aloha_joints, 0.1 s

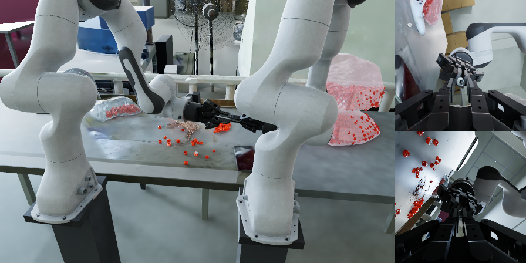R joints -28 20 -3 -160 75 89 10, 298 -205 148, 27 96 0, -55 16 82, 5. L joints 2 38 -35 -133 -96 112 43, 305 -166 148, -27 -96 0, -17 5 98, 20. Camera -701 -175 666, 86 10 -50, 12 -99 0
[0.041, 0.655, -0.605, -2.315, -1.677, 1.958, 0.750, 0.24, -0.484, 0.348, -0.048, -2.792, 1.309, 1.554, 0.174, 0.06]

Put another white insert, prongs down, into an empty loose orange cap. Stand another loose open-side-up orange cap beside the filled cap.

[0.038, 0.655, -0.604, -2.313, -1.679, 1.958, 0.750, 0.00, -0.482, 0.351, -0.043, -2.790, 1.310, 1.554, 0.168, 0.00]
